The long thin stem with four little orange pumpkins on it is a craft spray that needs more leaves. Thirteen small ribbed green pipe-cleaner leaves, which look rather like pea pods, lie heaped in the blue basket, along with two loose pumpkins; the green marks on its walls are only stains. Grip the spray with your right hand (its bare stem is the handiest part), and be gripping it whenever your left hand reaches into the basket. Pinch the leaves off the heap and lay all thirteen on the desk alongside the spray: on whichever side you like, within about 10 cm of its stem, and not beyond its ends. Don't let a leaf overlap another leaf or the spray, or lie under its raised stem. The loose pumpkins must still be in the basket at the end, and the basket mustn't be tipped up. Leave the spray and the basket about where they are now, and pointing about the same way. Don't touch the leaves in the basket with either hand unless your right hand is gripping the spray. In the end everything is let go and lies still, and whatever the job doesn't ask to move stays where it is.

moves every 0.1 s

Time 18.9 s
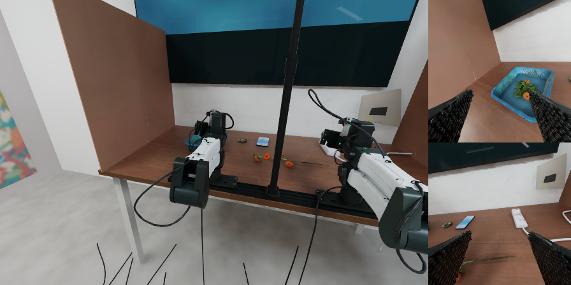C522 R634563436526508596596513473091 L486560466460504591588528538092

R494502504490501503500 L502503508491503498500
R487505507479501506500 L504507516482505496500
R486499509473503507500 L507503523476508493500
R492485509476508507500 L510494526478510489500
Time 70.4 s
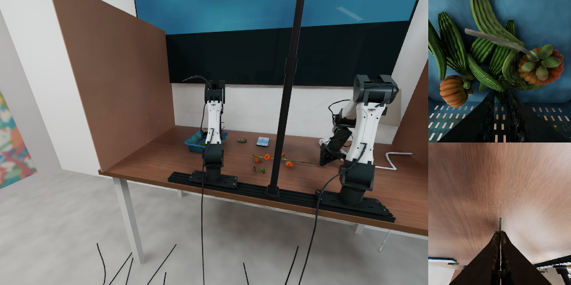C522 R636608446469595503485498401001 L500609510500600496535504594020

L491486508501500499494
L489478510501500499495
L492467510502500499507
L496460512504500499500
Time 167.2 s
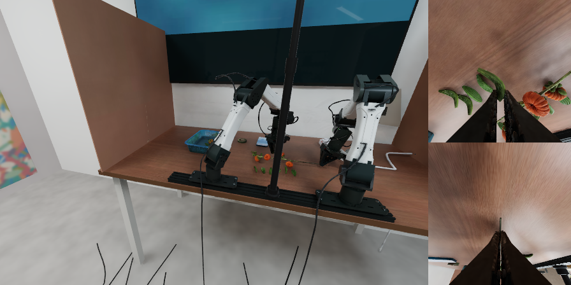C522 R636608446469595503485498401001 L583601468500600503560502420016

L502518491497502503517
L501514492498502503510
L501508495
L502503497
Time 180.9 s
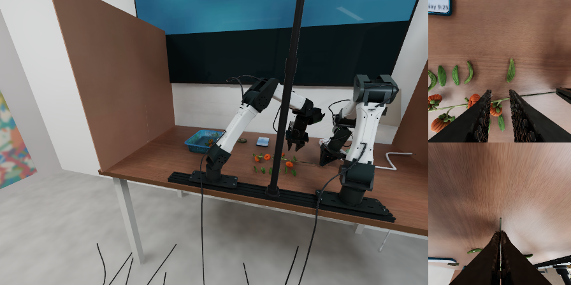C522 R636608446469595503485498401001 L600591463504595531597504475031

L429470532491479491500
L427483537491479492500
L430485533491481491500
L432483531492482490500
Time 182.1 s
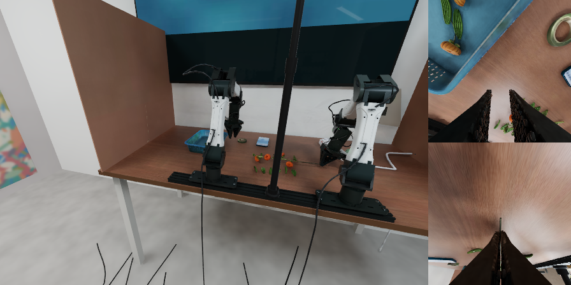C522 R636608446469595503485498401001 L522587497497600506589500545030

L436489540497485495500
L434491539497485496500
L438493537498487496500
L442494535499487497500
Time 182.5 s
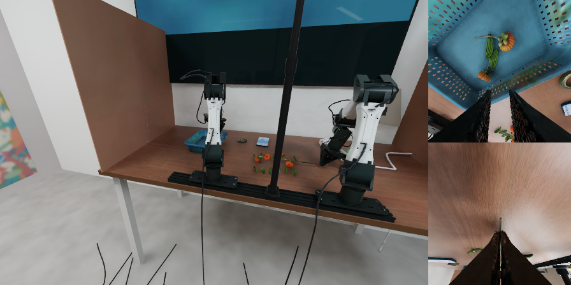C522 R636608446469595503485498401001 L498588509496600498579504562030

L453503529499489497500
L462511525500490497500
L477517517501494497500
L486519511502497497500
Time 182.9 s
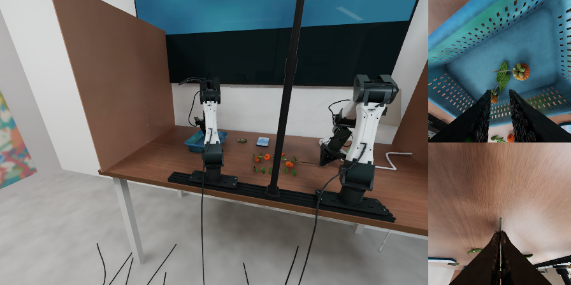C522 R636608446469595503485498401001 L487594515497600495572506569030

L493513508503499497500
L496511501501499497500
L497508498499499497500
L497504498499499497500
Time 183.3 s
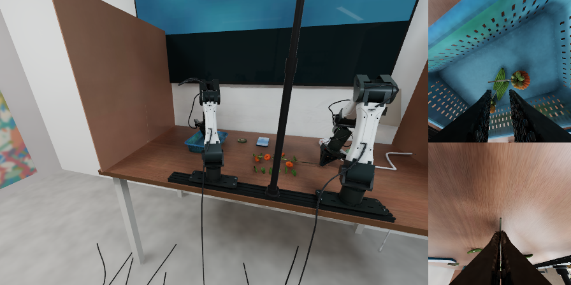C522 R636608446469595503485498401001 L486598516497600496572505570030

L497500499500499497500
L497499500501499497500
L497498500501499497500
L498498500
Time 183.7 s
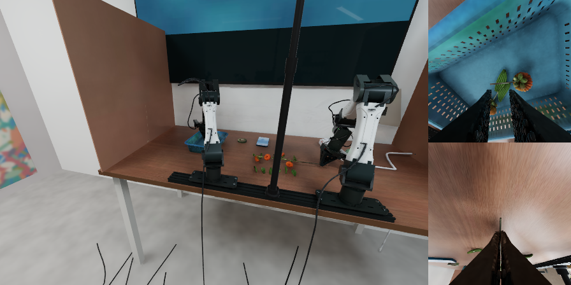C522 R636608446469595503485498401001 L485599516497600496571505570030

L500498500
L501498500
L501497501
L500497501
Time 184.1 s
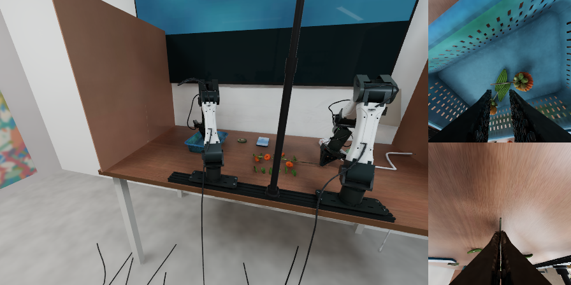C522 R636608446469595503485498401001 L485599515499600496571504570030

L500497502
L499497501
L499497501
L499497501
L500497501
L500497501
L500497501
L500497501
L500497501
L500497501
L500497501
L500497501
L500497501
L500498501
L500498501
L501502501
L502507501500498500500
L502511500
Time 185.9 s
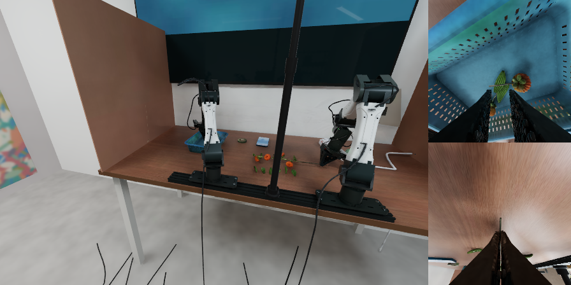C522 R636608446469595503485498401001 L485599517499600498571502570030

L502516498
L502520496
L502522494497499500500
L502524493497499500500
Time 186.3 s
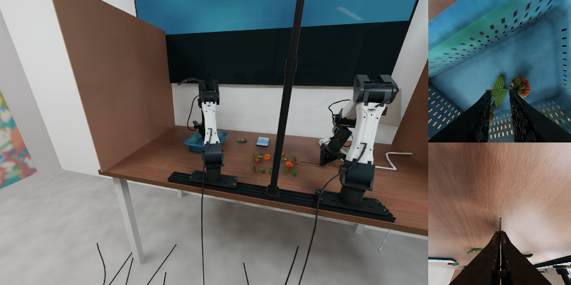C522 R636608446469595503485498401001 L485601518499600500571501571030

L503525493496499500500
L503523493496499499500
L503522493496499499500
L503521492495499499500
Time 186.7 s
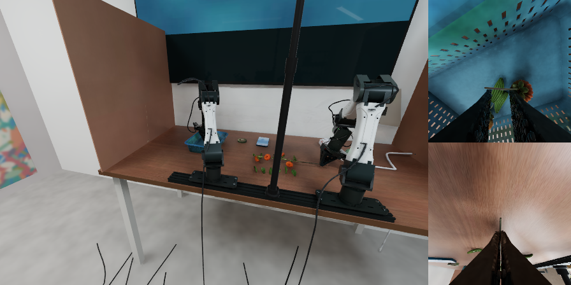C522 R636608446469595503485498401001 L485604518499600501571500571030

L502519492495499500500
L502518493495499500500
L502518493495499500500
L503518493495499499500
L503518492495499499500
L503517493495499499495
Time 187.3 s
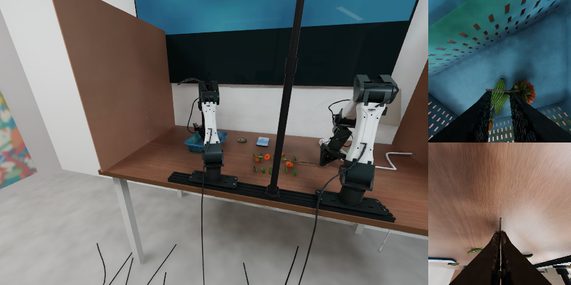C522 R636608446469595503485498401001 L485606517499600500570501571030

L502515494495500500495
L502508497497500500494
L501502499499500500494
L500499501500500500494
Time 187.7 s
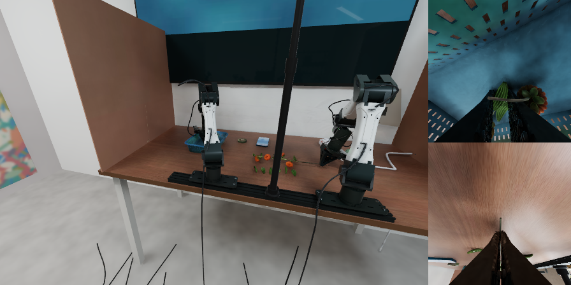C522 R636608446469595503485498401001 L485609516499600496569503572023

L500499501500500500494
L500495502501500500495
L501491503501500500495
L506481499501500500507
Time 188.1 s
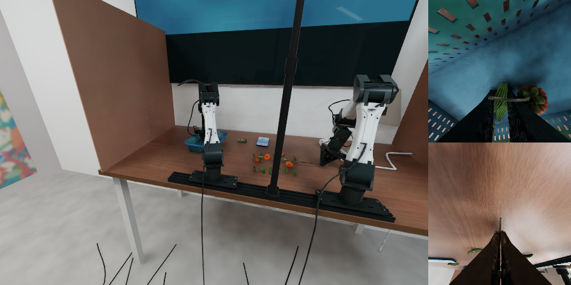C522 R636608446469595503485498401001 L485609515499600495569504572021

L510472495
L508457499503506500500
L506443504505512500500
L506429513509521500500
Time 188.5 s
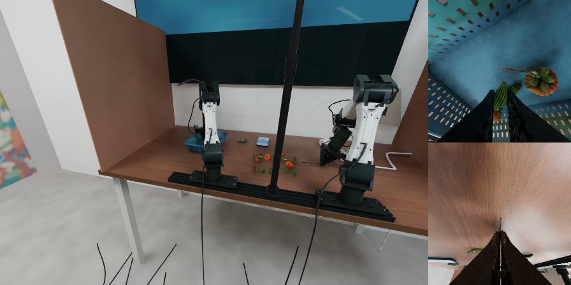C522 R636608446469595503485498401001 L487603510500599488572509568021

L507421520511529499500
L525433513511535499500
L542448506510538499500
L547464497507534499500
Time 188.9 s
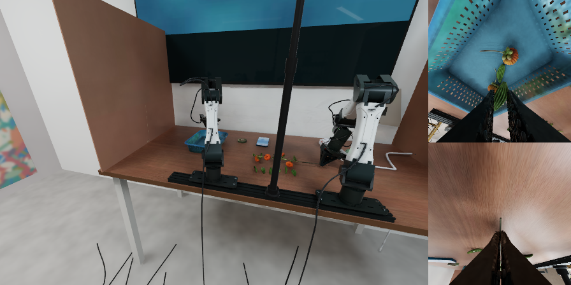C522 R636608446469595503485498401001 L495588513498600492590505543021

L543471495506529499500
L524476496506518499500
L510480497505510499500
L503483498504505500500
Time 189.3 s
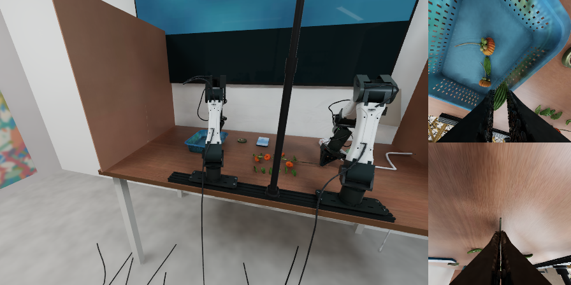C522 R636608446469595503485498401001 L503586512498600494596504527021

L502484499504504500500
L502483500504503500500
L502483499504503500500
L502485500504502500500
